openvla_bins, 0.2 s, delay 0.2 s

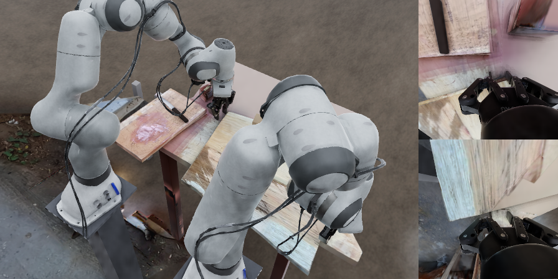R 378 303 1232, 0 66 75, 68 -56 48, 46. L 46 -103 1580, -1 65 76, 71 -53 46, 43. Camera 1149, 0 -65 -76

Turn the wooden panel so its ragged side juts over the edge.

126 129 128 128 128 130 134 130 126 129 128 129 129 127
